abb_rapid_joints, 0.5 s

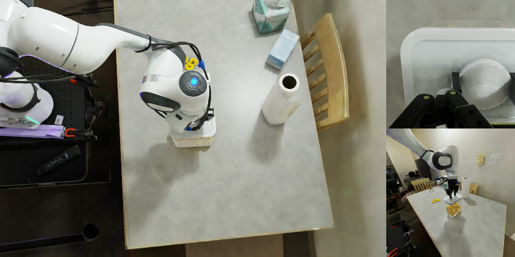R joints -12 19 -4 -111 1 129 74, 588 -166 189, -1 0 -100, 100 -5 -1, 50. Camera 561 -501 1379, 2 25 -97, 99 -10 0
MoveAbsJ [-12.3,18.9,-3.8,-111.5,1.3,129.4,74.0], vmax, fine, tool0;
g_MoveTo 49.6;

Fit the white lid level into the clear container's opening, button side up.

MoveAbsJ [-12.4,21.8,-3.7,-111.0,1.4,131.6,73.8], vmax, fine, tool0;
g_MoveTo 30.2;
